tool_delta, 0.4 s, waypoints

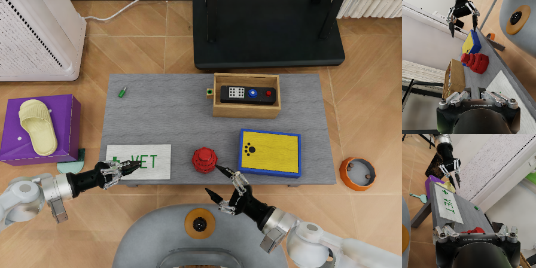R 28 790 155, -76 25 61, 31 -67 67, 79. L -187 819 200, 87 32 38, -12 88 -46, 15. Camera 1198, 0 94 34, 100 0 0

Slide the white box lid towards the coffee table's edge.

R507485562531482515501 L403571397531470522501
